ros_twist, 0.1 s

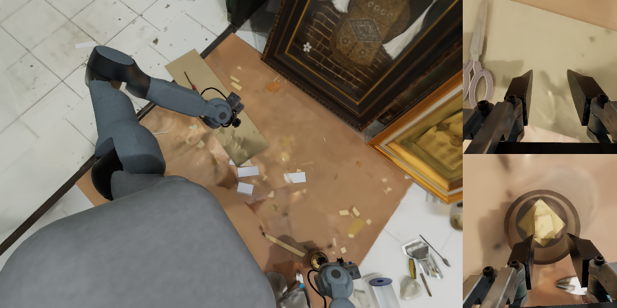R 334 -326 68, 15 -7 -99, -35 -94 1, 32. L 382 394 134, 34 12 -93, 31 -95 0, 33. Camera 108 11 1199, 15 23 -96, 84 -55 0

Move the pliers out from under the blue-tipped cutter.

right_twist: {linear: {x: -0.094, y: -0.068, z: 0.048}, angular: {x: 0.05, y: 0.15, z: -1.25}}
right_gripper: {position: 0.033}
left_twist: {linear: {x: 0.000, y: 0.000, z: 0.000}, angular: {x: 0.00, y: 0.00, z: 0.00}}
left_gripper: {position: 0.033}
